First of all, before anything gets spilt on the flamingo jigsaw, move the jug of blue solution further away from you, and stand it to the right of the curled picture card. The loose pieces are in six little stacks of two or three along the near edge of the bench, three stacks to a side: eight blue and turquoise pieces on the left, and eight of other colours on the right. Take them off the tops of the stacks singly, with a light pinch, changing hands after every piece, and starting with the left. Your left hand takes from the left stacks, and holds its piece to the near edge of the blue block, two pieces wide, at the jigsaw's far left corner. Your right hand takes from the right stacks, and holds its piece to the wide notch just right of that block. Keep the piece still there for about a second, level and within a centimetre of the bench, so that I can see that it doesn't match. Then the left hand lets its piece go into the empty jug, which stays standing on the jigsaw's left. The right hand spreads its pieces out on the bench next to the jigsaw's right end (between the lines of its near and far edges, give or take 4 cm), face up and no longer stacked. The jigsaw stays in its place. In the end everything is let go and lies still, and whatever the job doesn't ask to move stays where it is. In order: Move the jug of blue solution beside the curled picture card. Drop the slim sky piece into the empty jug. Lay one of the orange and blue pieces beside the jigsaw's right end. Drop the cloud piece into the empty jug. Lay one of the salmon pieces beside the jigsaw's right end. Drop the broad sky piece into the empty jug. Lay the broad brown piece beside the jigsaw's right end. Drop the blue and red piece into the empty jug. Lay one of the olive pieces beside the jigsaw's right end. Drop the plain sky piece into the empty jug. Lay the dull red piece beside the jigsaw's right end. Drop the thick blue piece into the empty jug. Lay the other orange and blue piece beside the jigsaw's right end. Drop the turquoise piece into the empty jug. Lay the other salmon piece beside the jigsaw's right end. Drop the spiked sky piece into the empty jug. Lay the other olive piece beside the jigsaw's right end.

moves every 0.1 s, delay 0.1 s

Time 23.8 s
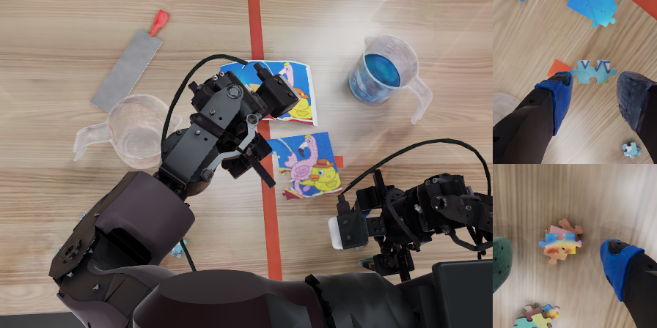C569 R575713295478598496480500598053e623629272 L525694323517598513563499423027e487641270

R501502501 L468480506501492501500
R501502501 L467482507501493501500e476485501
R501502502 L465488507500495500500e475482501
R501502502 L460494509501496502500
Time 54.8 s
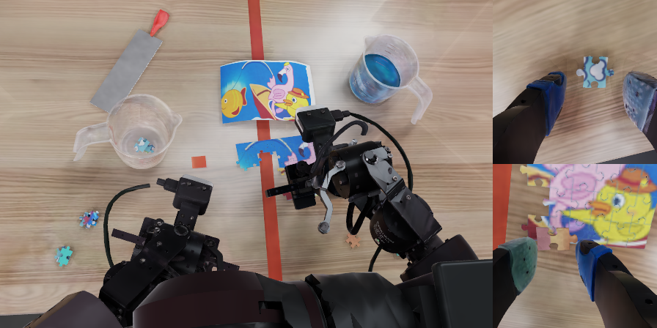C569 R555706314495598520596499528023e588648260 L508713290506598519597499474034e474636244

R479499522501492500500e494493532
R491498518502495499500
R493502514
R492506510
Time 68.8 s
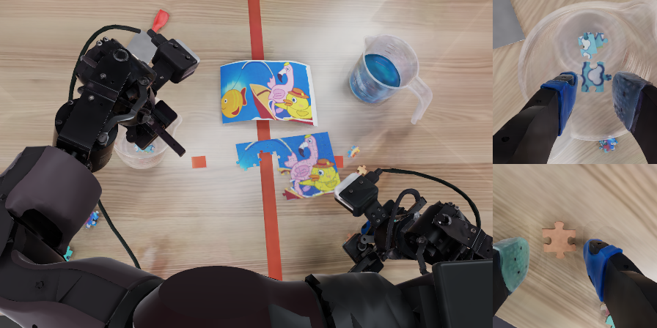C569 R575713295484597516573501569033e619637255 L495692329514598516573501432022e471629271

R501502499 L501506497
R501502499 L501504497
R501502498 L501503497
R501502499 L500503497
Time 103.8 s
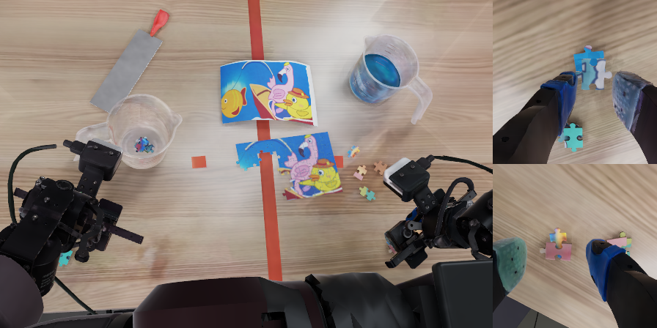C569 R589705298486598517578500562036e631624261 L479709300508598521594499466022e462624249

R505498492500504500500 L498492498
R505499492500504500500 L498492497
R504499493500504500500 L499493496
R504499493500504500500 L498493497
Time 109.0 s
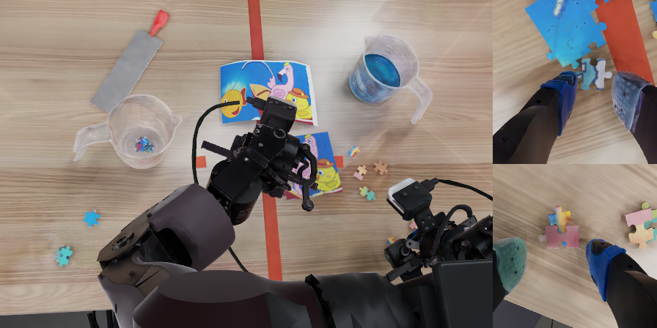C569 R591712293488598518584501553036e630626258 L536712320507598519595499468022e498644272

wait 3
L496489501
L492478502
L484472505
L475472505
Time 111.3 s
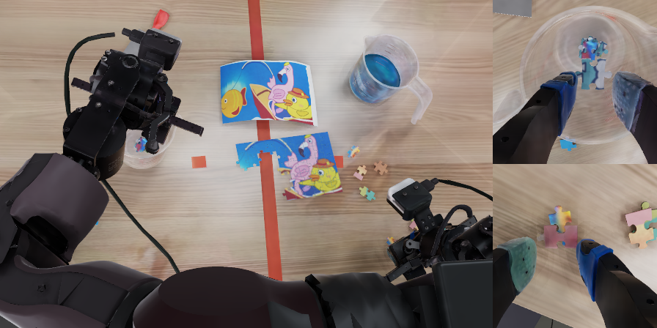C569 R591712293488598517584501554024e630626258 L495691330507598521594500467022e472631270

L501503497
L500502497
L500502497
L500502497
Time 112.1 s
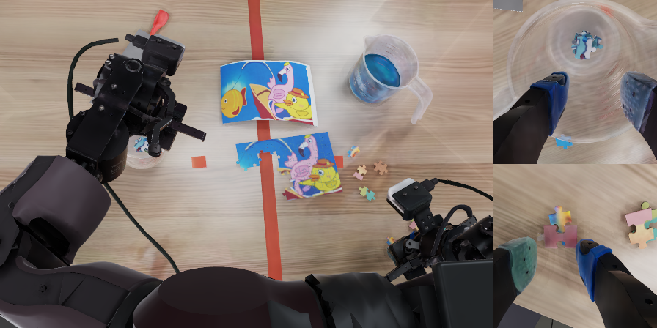C569 R591712293488598517584501554023e630626258 L496693328507598519594499466031e472631269

L482484477504496500500
L484494477502497501500
R501495499 L485501474501498500500
R502491498 L483504472503497499500
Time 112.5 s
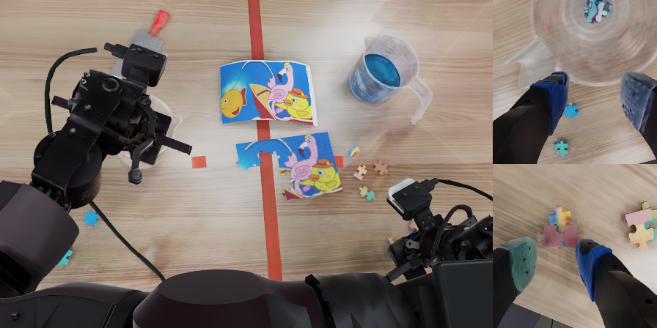C569 R591712293488598518584501554023e630625258 L491686321507597523595500469031e465626260

R502490498 L480506469501496500500
R503486497500500499495 L482515470501496500500
R503481495500501500508 L485522474502496500500
R504482496 L487524474500497500500
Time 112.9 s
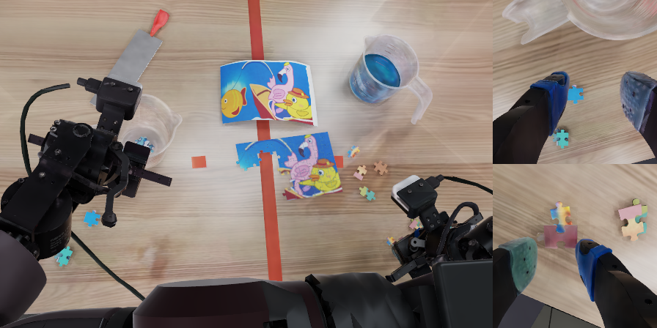C569 R591707293488597519584500554023e632623258 L485689312508595529596500474031e460620251

R504490497 L489522479500497500500
R503497498 L490519484
R501499498 L493517487500498500500
R501500498 L495513490
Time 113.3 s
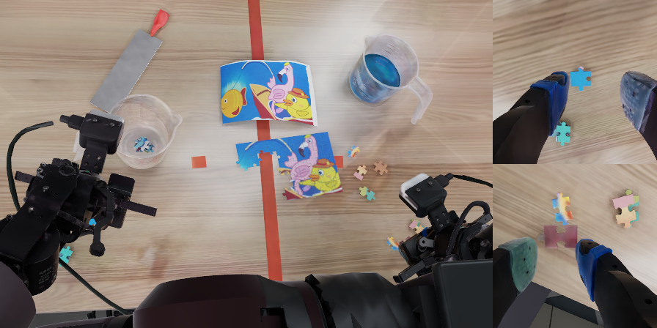C569 R592704292488597519584500554023e634620258 L481697306507595531597500478031e460619247

L497509493500499499500
L498507495
L498507495
L498507495501499500500
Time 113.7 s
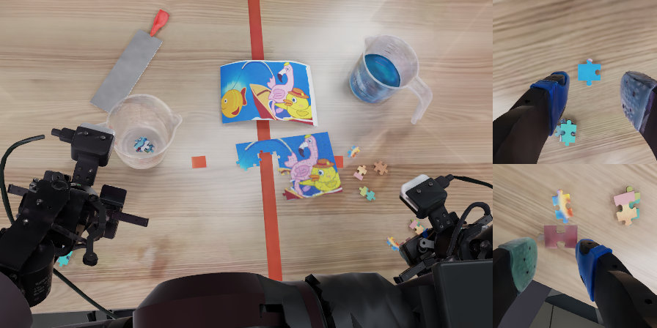C569 R592704292488598519584500554023e634620257 L479700303507594532598500479031e460619246

L499507495
L499507494
L498507495500499499500
L498505497
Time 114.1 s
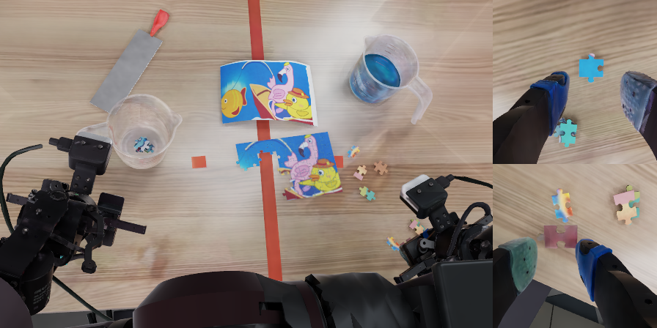C569 R593704292488598519584500554023e634620257 L478702302507594533598500479031e460620245

L500503498
hold
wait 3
R491500506 L501506499
R483501512 L502511499
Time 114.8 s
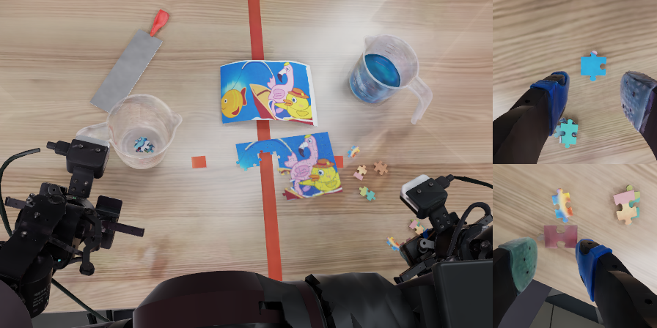C569 R593704291489598517585500553023e633620258 L478704301507594533598499480031e461621245

R471501520 L502514499500501500500
R467501525 L502513501
R474500518 L500508503
R473500519 L500505505
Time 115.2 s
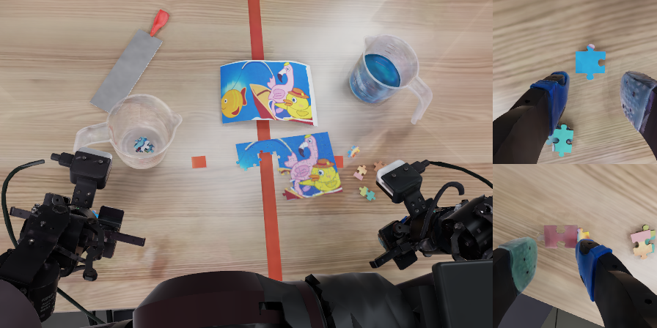C569 R585705296489598517585500553023e629626260 L478709299508594532598499479031e463624245

R472501520 L500504505
R466501523 L500505504
R464500525 L500504504
R465500525 L500503504
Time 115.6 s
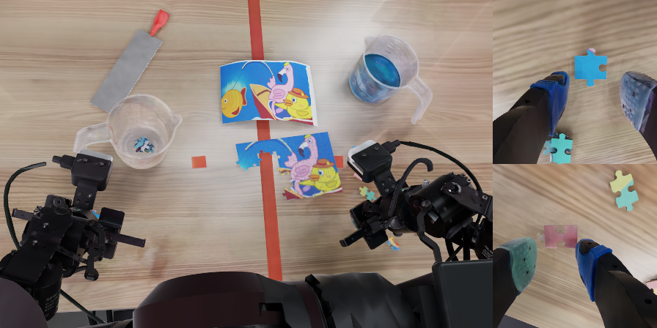C569 R574705304489598517585501553023e621634265 L479712299508594532598499479031e464626245

R463500525 L500502505
R475499517 L500501504
R475499517
R473501519
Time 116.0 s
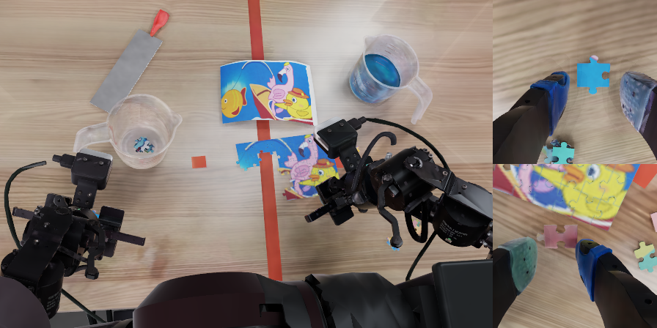C569 R564706311488598517585501553023e611639272 L479713301508594533598499480031e464626246

R466500523
R464498523
R469498521
R473498517
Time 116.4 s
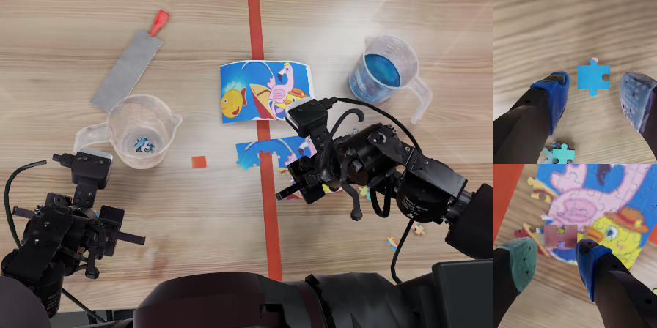C569 R554707319488598517585501552023e601641278 L479713301508594534598499479031e465627246

R483499511
R486502509
R489505508
R489505507
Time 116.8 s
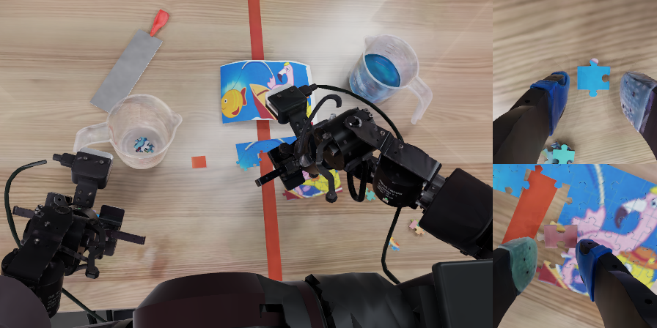C569 R548708323488598517585501552023e594641281 L479713301508594534598499479031e465627246

R490503506
R491502506
R493504505
R495505503
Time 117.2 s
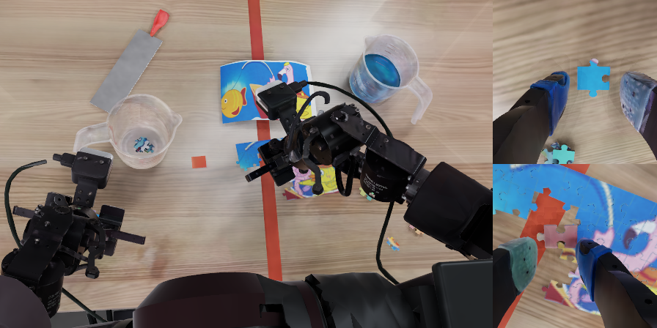C569 R545709325488598517585501552023e590641282 L479713301508594534598499479031e465627246

R496506502
R496505502
R497502502
R497500502
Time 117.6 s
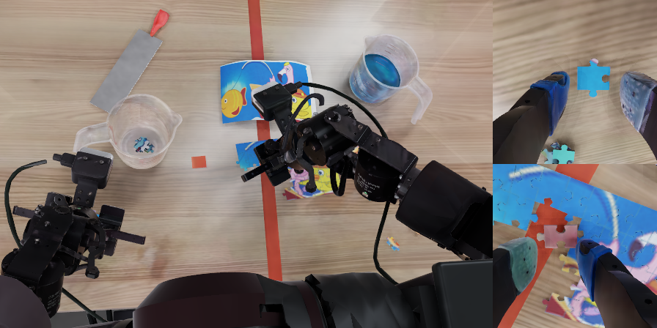C569 R544712325488598517585501552023e588641283 L479713301508594534598499479031e465627246

R498499502
R498499501
R498499501
hold
R498499501
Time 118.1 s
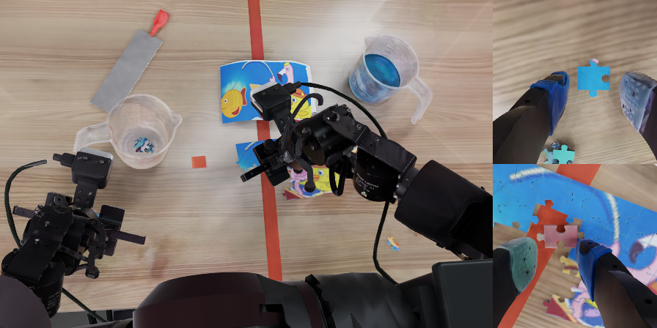C569 R544712325488598517585501552023e588640283 L479713301508594534598499479031e465627246

hold
hold
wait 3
R506492499500498499500
R510484498500496499500
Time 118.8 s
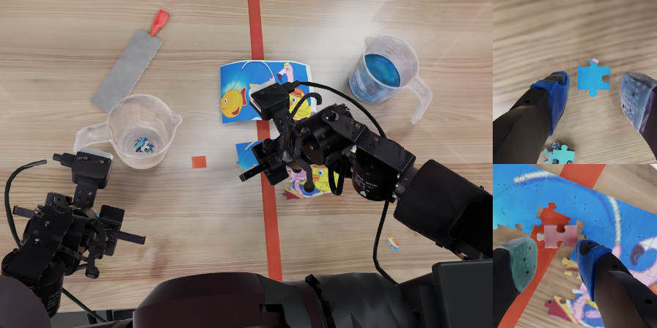C569 R543711325488598517584501554023e589640283 L479713301508594534598499479031e465627246

R523486497501493500500
R535492494500492500500
R543498492499491498500
R545502489499491498500
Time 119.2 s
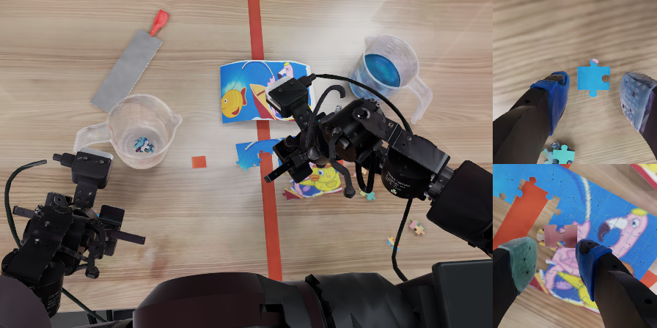C569 R551705325485597518578500563023e598639282 L479713301508594534598499479031e465627246

R538502491499493499500
R538503491499493499500
R538502491500491499500
R541502490500492499500
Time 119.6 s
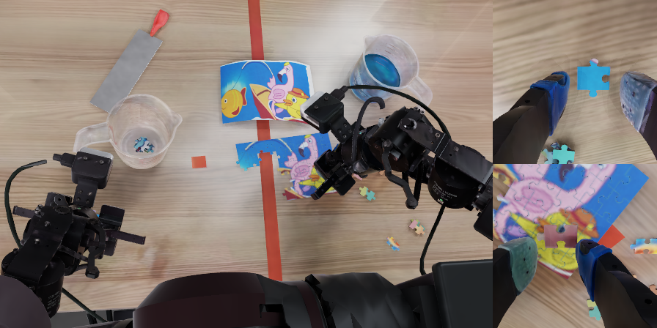C569 R564706322484597516568500573023e610636279 L479713301508594534598499479031e465627246

R542501489499492499500
R543501489499491498500
R535501492499493498500
R534503492499496499500 L500500500500501500495
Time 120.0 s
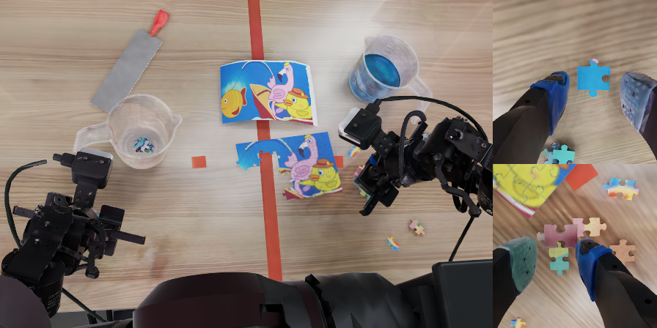C569 R577706319482597514559500581023e619631275 L479713301508594534598499479031e465627246

R534505492 L500500500500501500495
R531511492 L500500500500500500495
R524516493 L500500500500500500495
R512515495 L500500500500500500495
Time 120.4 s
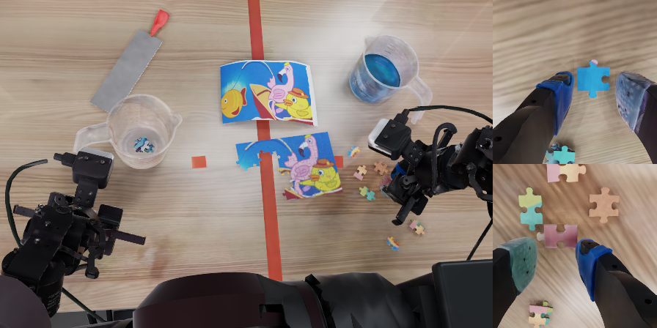C569 R588708316481597513556500583023e625628273 L479713301508594534598500478025e465627246

R506512495 L499500500500500500495
R500507496499499500514 L499500499500500500495
R500503497499499500509 L499500499500500501495
R500501498
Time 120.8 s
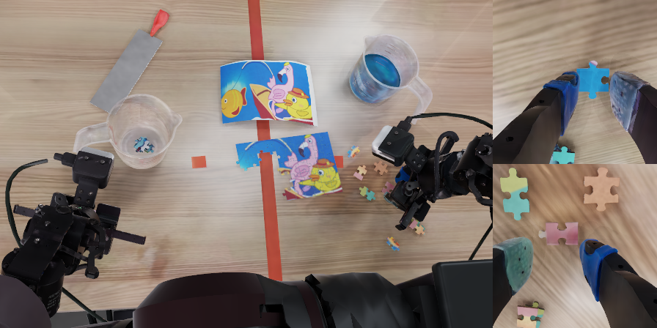C569 R591712315481597512555500583031e624628272 L479713301508594534598499478019e465627246

hold
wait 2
R500491498500502500500
R500482497500503500500
R501480485500507500495
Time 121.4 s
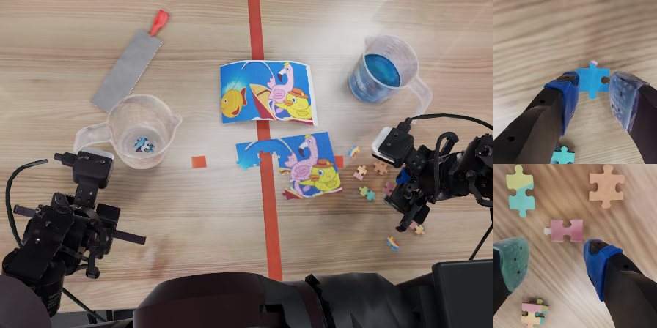C569 R590710314482598512556500583033e625628271 L479713301508594534598500479019e465627246

R504484475501511499495
R504492476499507499495
R504498475498506499500 L499496499
R503498478500507499500 L499492497
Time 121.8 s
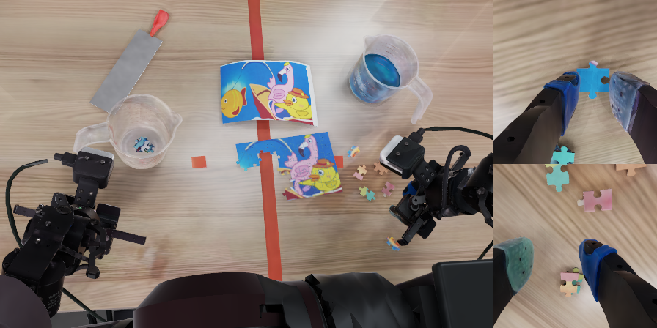C569 R590705308484598515565499576027e630624267 L479713301508594534598500479019e464626246

R501499476499506500500 L500491498
R502499480499505500500 L499492498
R502499485499504500500 L498491499500500499495
R502499488499503500500 L498490498500500499508
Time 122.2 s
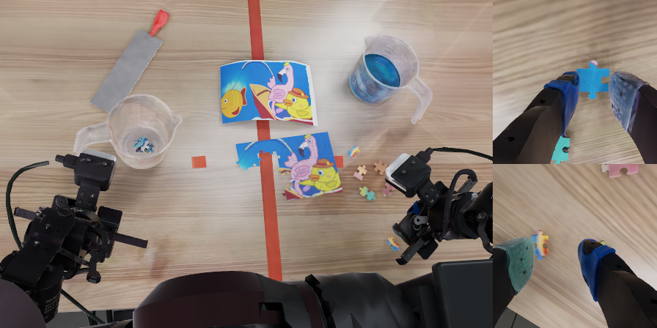C569 R591705300485598516571499571026e632622264 L479710299508594533598499478019e463624245

R501499491500503500500 L498490499
R501499492 L499492499
R501499492500503500500 L498492499
R501499492 L498492499
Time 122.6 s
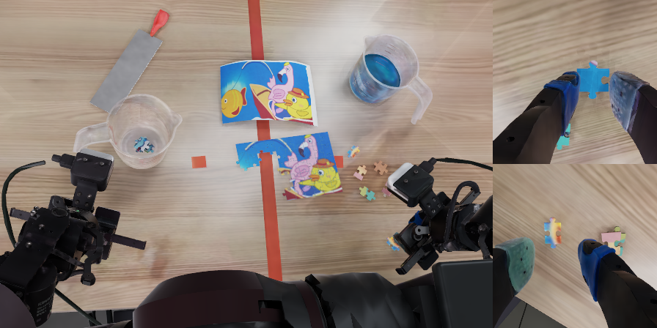C569 R591704297486598517573499568026e633621262 L479707298509594533597499478019e462621244

R501499493499502500500 L499492499
R501499496 L499495500
L499498501
L499499502
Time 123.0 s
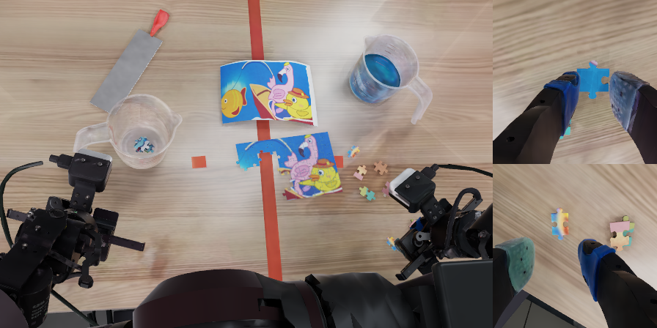C569 R591704295486598516574500567026e633620261 L479705297509594533597499478019e460619243

L500499502
L500498503
L500498502
L500499502
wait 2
